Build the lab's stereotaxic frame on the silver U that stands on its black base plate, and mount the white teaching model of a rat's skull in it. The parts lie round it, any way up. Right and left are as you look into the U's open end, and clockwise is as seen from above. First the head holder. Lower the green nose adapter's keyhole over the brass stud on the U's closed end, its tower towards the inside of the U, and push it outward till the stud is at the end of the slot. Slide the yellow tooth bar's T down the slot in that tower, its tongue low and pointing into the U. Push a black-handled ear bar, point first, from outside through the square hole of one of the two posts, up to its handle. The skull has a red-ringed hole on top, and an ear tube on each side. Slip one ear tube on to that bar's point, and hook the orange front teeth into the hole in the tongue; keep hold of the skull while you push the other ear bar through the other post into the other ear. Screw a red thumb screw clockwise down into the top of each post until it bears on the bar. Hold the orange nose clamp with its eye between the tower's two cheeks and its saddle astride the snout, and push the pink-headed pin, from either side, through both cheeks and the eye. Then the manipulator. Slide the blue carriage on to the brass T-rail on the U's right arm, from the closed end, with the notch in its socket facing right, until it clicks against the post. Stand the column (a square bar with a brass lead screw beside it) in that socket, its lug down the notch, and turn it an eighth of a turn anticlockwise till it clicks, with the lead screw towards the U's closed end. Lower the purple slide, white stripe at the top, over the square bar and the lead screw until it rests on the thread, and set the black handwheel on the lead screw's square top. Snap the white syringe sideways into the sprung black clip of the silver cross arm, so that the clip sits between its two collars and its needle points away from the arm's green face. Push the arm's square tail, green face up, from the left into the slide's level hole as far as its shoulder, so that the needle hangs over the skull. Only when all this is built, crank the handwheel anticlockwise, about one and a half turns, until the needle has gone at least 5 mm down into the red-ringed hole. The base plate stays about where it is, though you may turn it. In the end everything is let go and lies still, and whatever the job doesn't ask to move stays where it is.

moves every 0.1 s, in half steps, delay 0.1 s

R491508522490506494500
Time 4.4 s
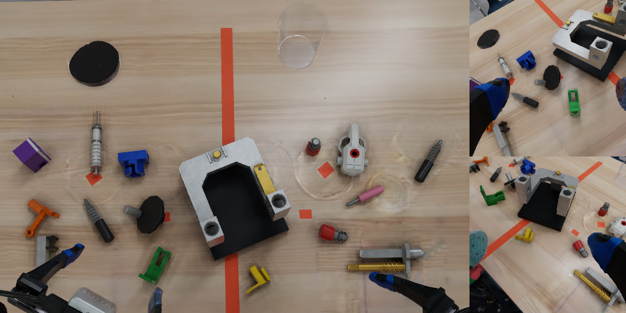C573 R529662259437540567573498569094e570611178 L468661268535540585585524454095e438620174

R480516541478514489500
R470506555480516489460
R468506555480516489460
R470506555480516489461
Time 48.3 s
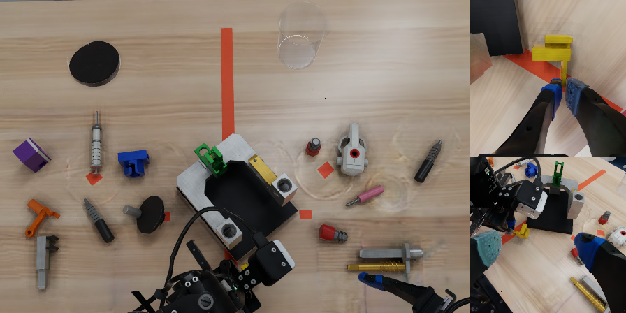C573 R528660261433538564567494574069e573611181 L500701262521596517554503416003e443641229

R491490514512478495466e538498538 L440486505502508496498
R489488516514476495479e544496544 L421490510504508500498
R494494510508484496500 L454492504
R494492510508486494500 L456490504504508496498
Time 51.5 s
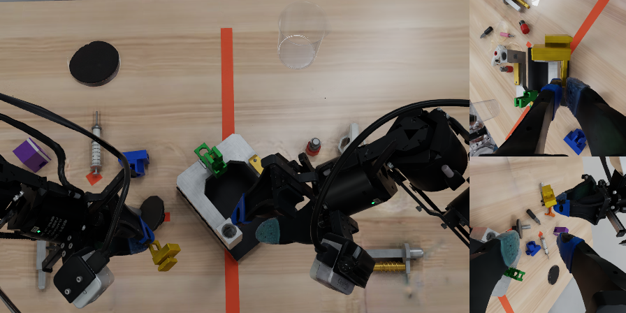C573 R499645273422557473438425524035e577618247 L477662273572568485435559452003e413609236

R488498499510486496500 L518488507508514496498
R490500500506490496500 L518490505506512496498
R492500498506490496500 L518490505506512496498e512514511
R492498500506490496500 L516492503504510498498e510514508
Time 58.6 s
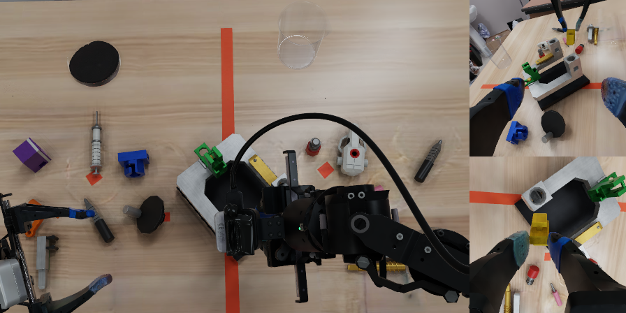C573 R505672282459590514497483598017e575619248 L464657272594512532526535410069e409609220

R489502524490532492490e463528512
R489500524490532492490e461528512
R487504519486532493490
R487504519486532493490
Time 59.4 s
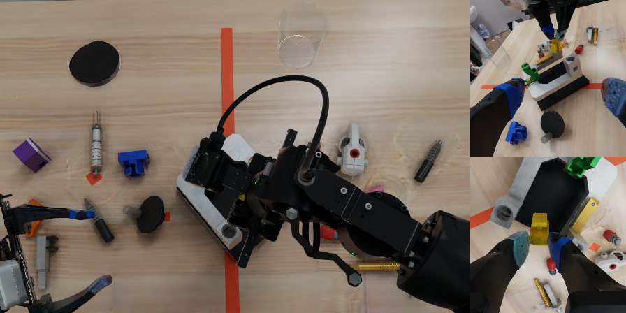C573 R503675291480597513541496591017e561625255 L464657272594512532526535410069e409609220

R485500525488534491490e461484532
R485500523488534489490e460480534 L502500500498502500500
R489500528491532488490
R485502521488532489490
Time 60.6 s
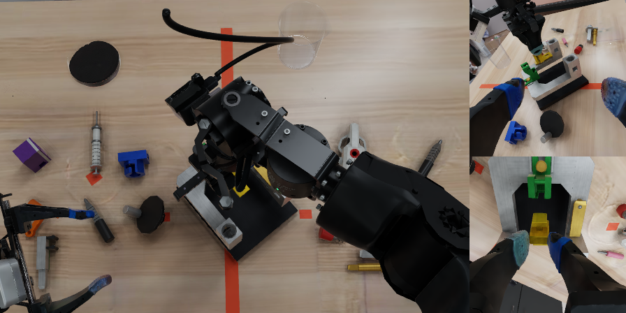C573 R499678301498600501578501562017e542619265 L464656272594512531526534409069e409609220

R492504506
R496500502
R494498502
R494498502
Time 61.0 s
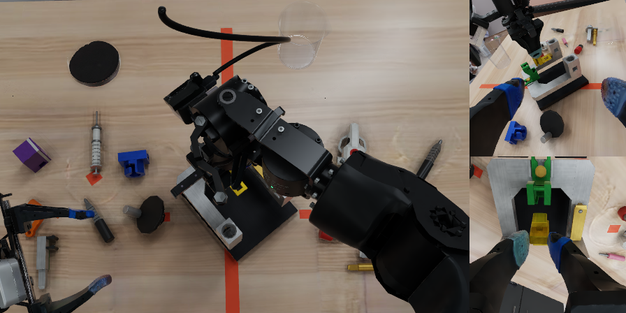C573 R498679301498600501579501562017e540619266 L464656272594512531526534409069e409609220

R494498502
R496498502
hold
hold
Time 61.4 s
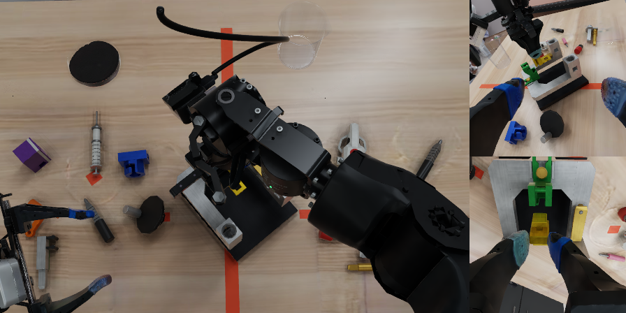C573 R498679301498600501578501562017e540619266 L464656272594512531526534409069e409609220

hold
R494500504
R492502510
R494502508
R498504508
R496504510
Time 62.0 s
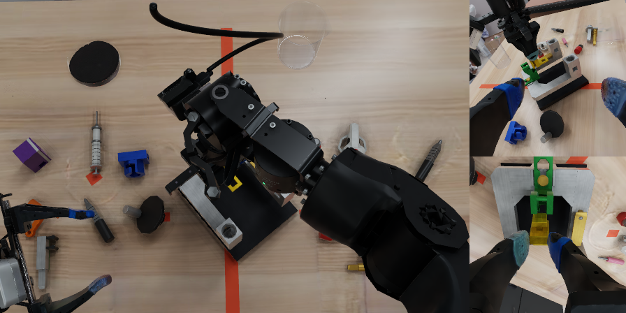C573 R496679303498600501578501562017e538619266 L464656272594512531526534409069e409609220

R496502508
R498500504
hold
hold
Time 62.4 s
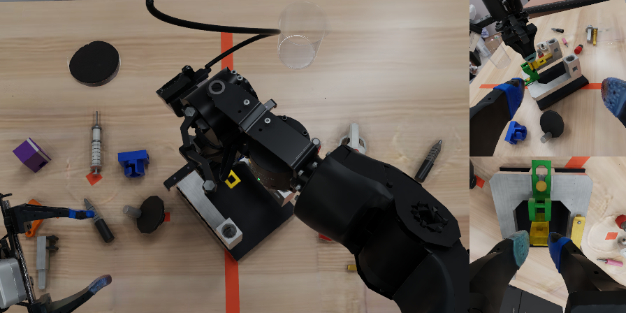C573 R496679304498600501578501562017e536618266 L464656272594512531526534409069e409609220

hold
R500506500
R502512498
R502512498
R502512498
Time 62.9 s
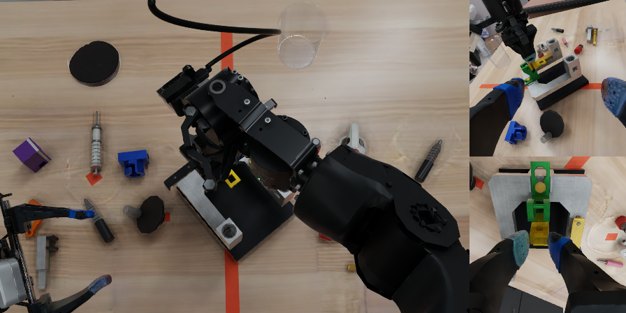C573 R496680304498600501578501562017e536618266 L464656272594512531526534409069e409609220

R502510498
R502510496
R500510496
R500510496
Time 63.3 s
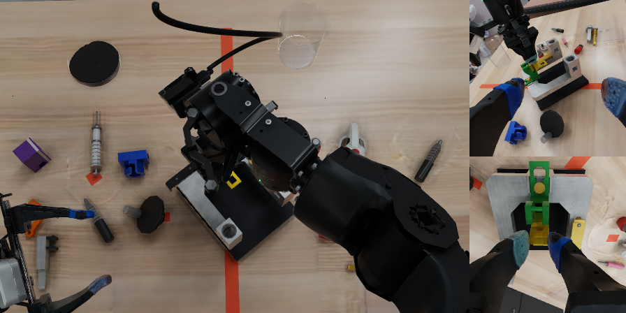C573 R496681304497600501578501562017e536619266 L464656272594512531526534409069e409609220

R500512496500500498490
R500500500
R500500500
hold
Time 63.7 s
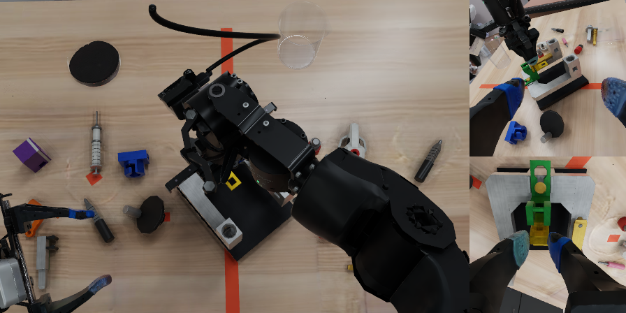C573 R496682304498600501578501562017e536619266 L464656272594512531526534409069e409609220

hold
R502506500
R502510498498500498490
R502514498
R502514498496500498490
R502516498
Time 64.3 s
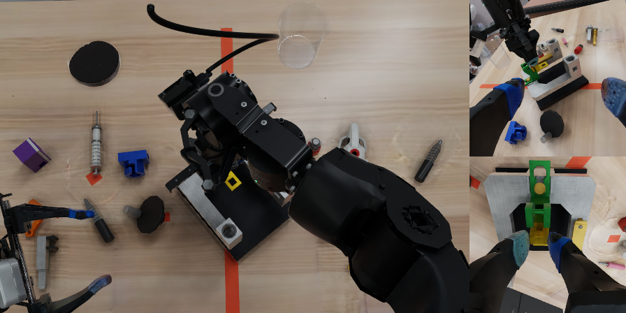C573 R496683304499600500578501562017e535619266 L464656272594512531526534409069e409609220

R502516498
R502516498
R500512496
R500512498
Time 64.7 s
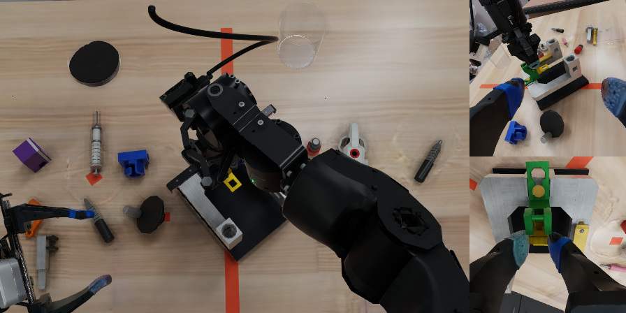C573 R496685304499600499578501562017e533619265 L464656272594512531526534409069e409609220

R502512498
R502508498
R502506498
R502506498
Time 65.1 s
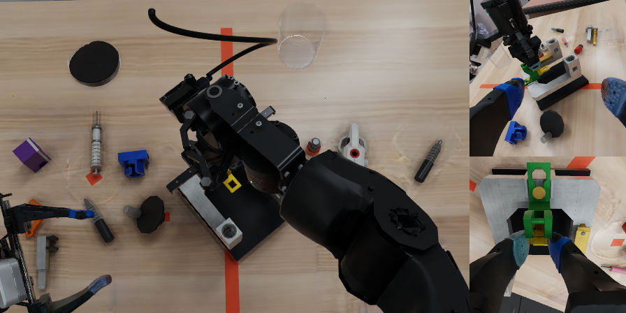C573 R496686304499600499578501562017e532619265 L464656272594512531526534409069e409609220

R502506498
R502506498
R502506498
R502504498
R502504498
R502504496496500500490
R504504494494500500490
R506506494492500498490
R506508492492502498490
R506508492494502498490
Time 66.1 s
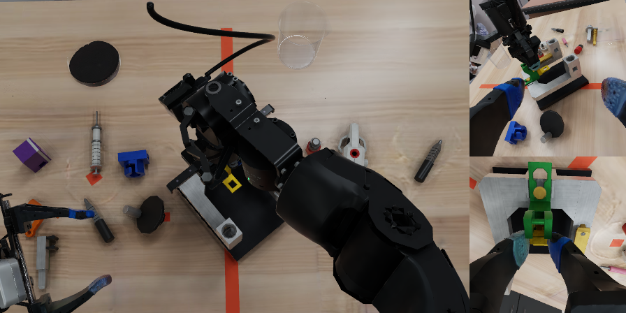C573 R496686304500600497577502563017e531619265 L464656272594512531526534409069e409609220

R506508492
R506508492
R506510492
R506508492
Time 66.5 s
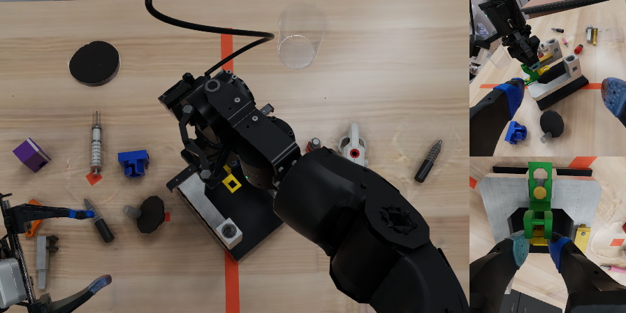C573 R496686304500600496577503563017e530618265 L464656272594512531526534409069e409609220

R506508492
R506508492
R506510492
R504504496498500500518
R502498500500500500518
R502498500500500500514
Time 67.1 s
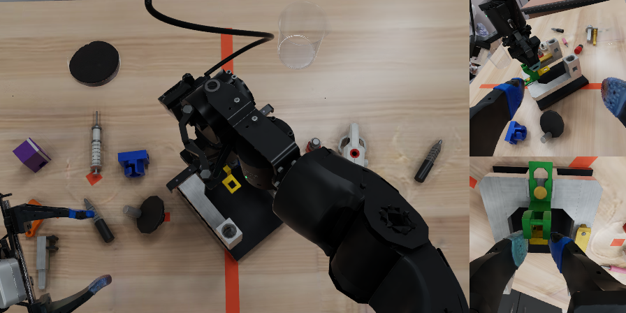C573 R496686304500600496577503563026e530618265 L464656272594512531526534409069e409609220

hold
R504480504
R506462506500504500500
R508452508
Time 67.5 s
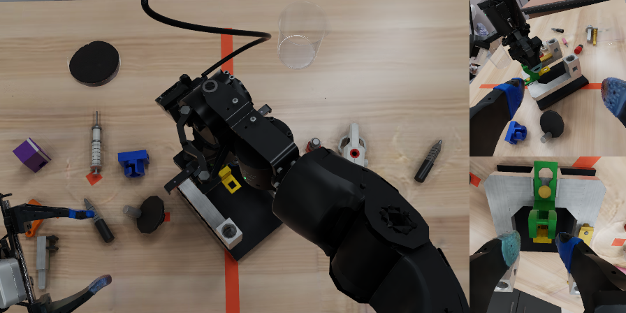C573 R495685303500600496577503564034e530618266 L464656272594512531526534409069e409609220

R508452508
R504470504
R504486504
R510498502
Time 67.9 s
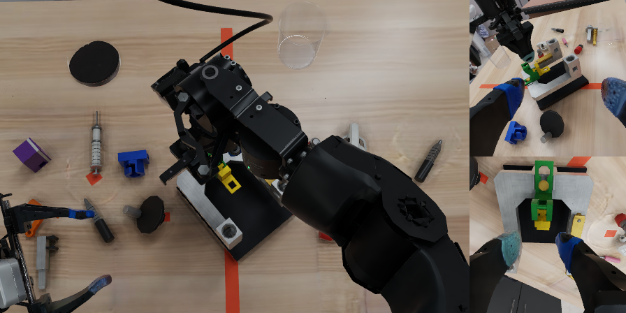C573 R495678304500600497577502564034e533616267 L464656272594512531526534409069e409609220

R510498502
R508498500
R508498500
R506498502
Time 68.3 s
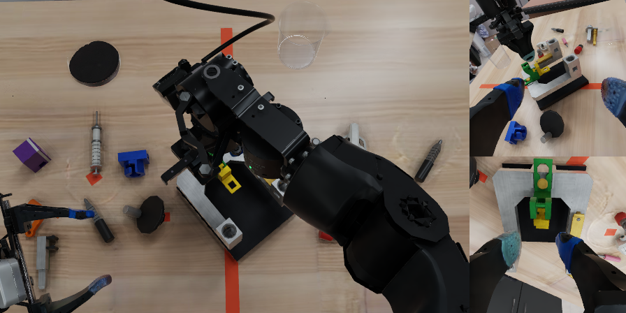C573 R496678304500600496578503563034e534616267 L464656272594512531526534409069e409609220

hold
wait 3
R530502509500508504500
R557504517498518510500
R571508521499524512500
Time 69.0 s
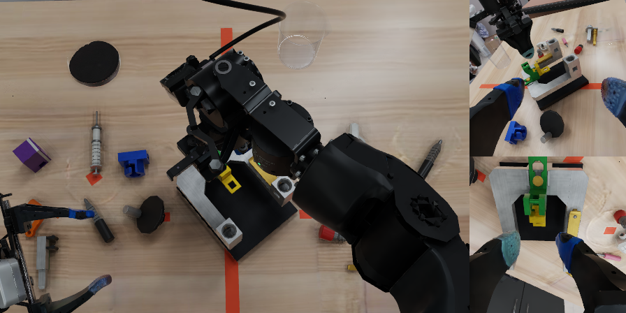C573 R499677306497600496580505560034e537616267 L464656272594512531526534409069e409609220

R567512515499524512500
R562510511499524512500
R556510511500522510500
R558512509502524508500
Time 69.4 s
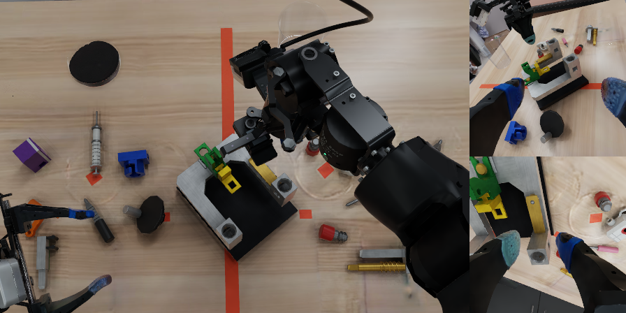C573 R514678309489599496589511545034e549618265 L464656272594512531526534409069e409609220

R560512509502526508500
R554512506500522506500e541498488
R554512504502524504500e539498486
R564514505504530502500
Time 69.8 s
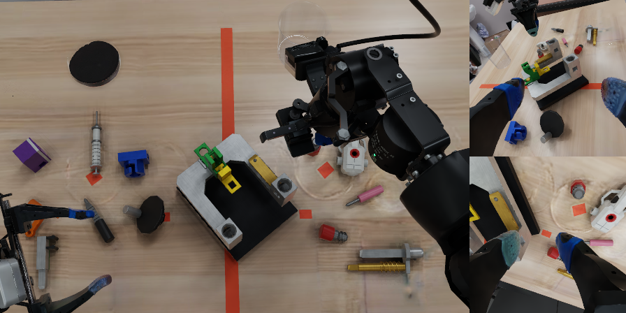C573 R525680311483598500594517529034e558618262 L464656272594512531526534409069e409609220

R552514502502524502500
R550516500502524500500
R554516502504530502500
R546514498502522500500
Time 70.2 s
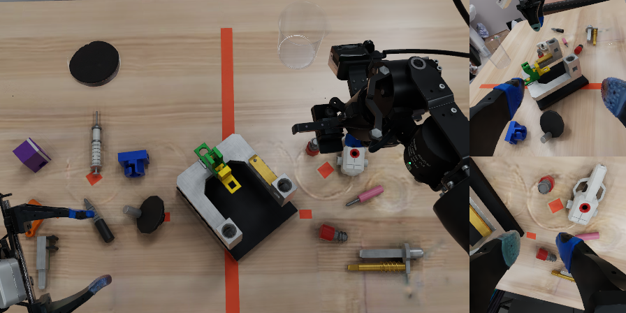C573 R536682312482598506598517512034e564619259 L464656272594512531526534409069e409609220

R548516496502524496500
R552520498504530498500
R568524493504536494500
R572524491504538492500
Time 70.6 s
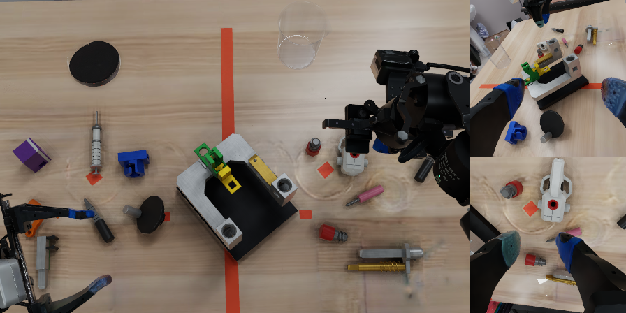C573 R548685312486598512598515492034e569620254 L464656272594512531526534409069e409609220

R563524489504536490500e512522466
R559524489506534490500e507524468
R553526484506534490500
R551526482505530486500
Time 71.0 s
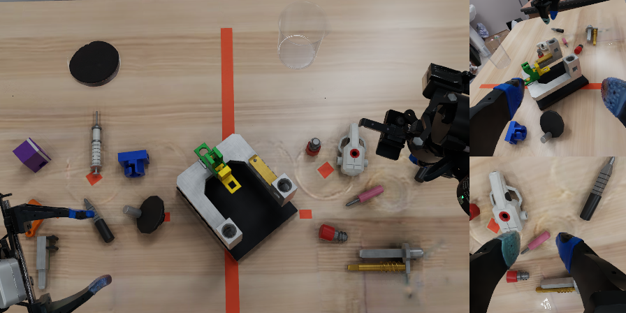C573 R562689310497598519594510467034e572623249 L464656272594512531526534409069e409609220

R533516487502518490500
R523516489502514492500
R526516491502516492500
R527518487500516492500
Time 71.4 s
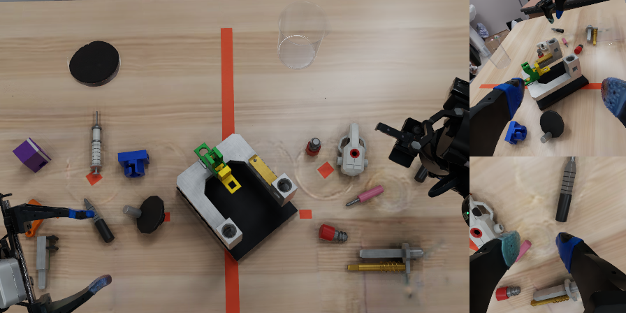C573 R569692308506598521588505453034e573625245 L464656272594512531526534409069e409609220

R520514491502512494500
R512516493502508496500e488518489
R508518494e486518493
R496522496498502500500
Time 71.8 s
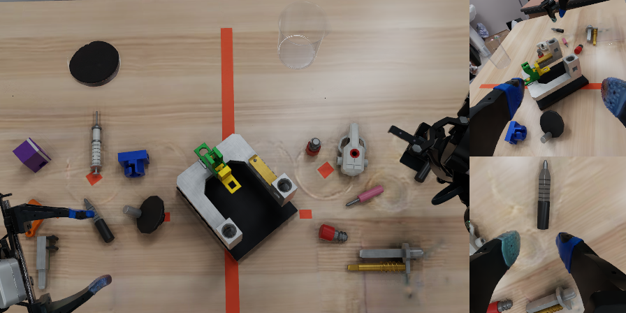C573 R575693307513596523584502446034e572626244 L464656272594512531526534409069e409609220

R490524498
R494520500500500500500
R494514500
R490510500
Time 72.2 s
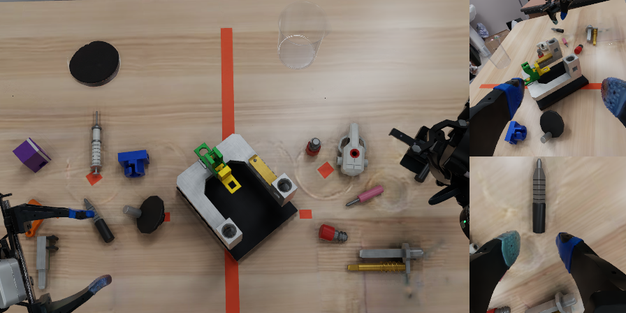C573 R575696307513597522583501445034e571627244 L464656272594512531526534409069e409609220

R488508497
R488508497
R488508497
R488506497
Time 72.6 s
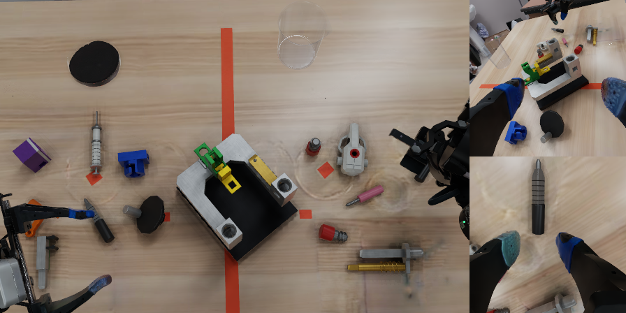C573 R575697306514597522583501445034e571628244 L464656272594512531526534409069e409609220

R492504500
R496502500
hold
hold
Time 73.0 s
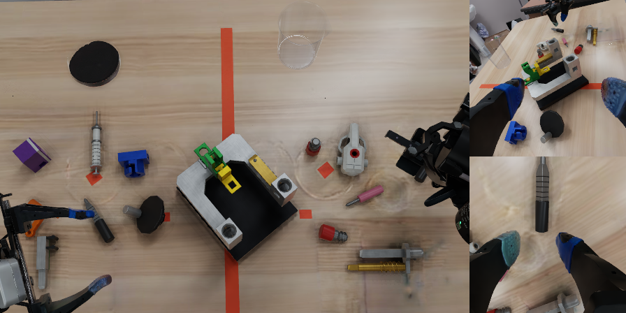C573 R574697306513597522584501445034e570628244 L464656272594512531526534409069e409609220

hold
R502514502500502500500
R504526502498504500500
R504522500
R506516504
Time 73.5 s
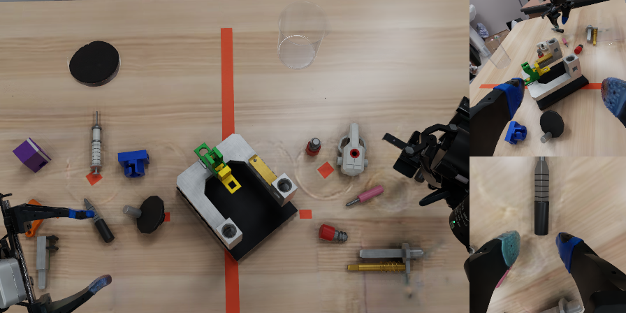C573 R574701306513597521583501444034e568629245 L464656272594512531526534409069e409609220

R506516506
R504516504
R504508502
R504506504
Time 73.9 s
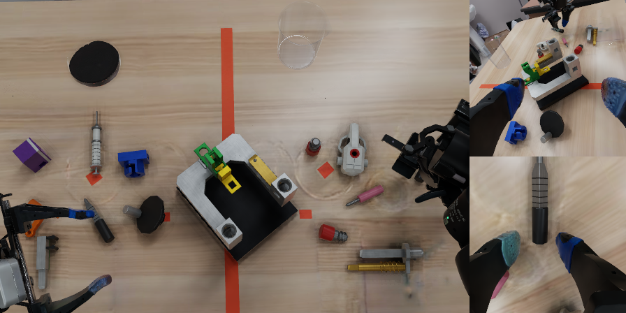C573 R575704307513597520583501444034e566629247 L464656272594512531526534409069e409609220

R502510504
R502512504
R504512504
R504506504500500500465
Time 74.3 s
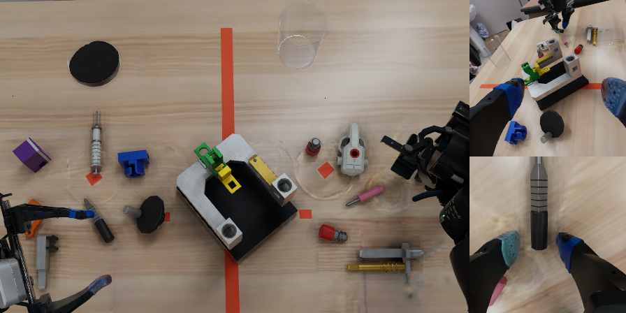C573 R575706307513597521583501444034e564630248 L464656272594512531526534409069e409609220

R502502500500500500465
R500502498500500500480
R498502498500500500486
R500502496500500500486
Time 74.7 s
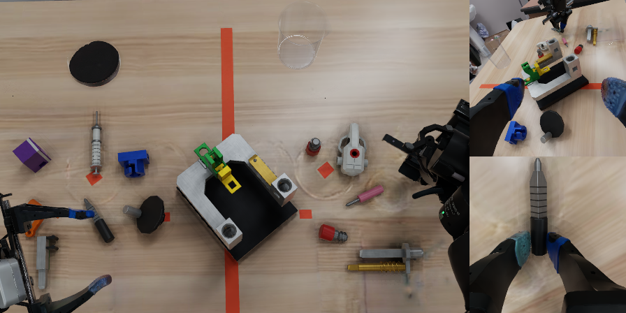C573 R576706308514597521583500444014e563629249 L464656272594512531526534409069e409609220

R500502496500500500486
R500502496
R502502496
R504502496
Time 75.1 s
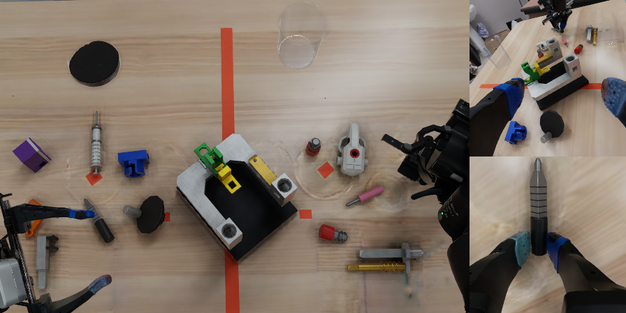C573 R575706308514597522583500444014e564629248 L464656272594512531526534409069e409609220

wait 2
R496478500502492500490
R492454500504486496490
R494458506510476492490
R491476512512468491490
R490490504511466488490
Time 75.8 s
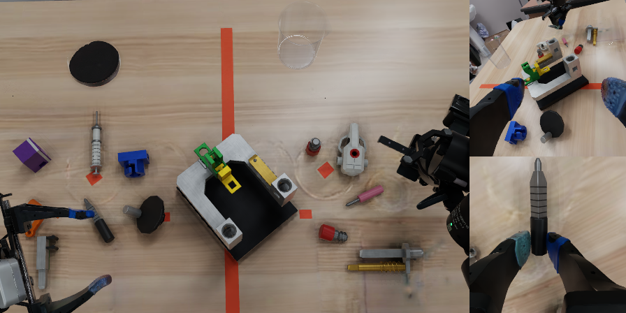C573 R573701308512596526589501454014e568629244 L464656272594512531526534409069e409609220

R492488506513466487490
R492488508515466489490
R490488508513466489490
R492488506513466489490
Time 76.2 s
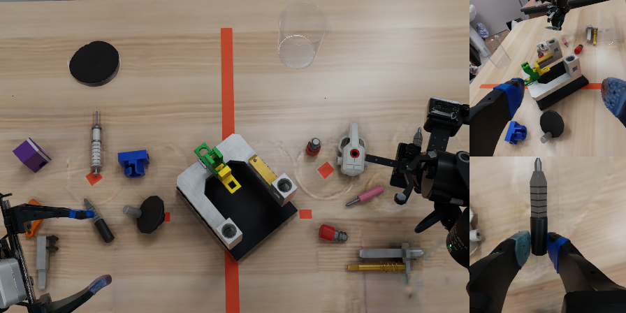C573 R569700309511593536597498477014e571629241 L464656272594512531526534409069e409609220

R490488506513466489490
R492490504513466489490
R490488506513466489490
R492488506513466489490
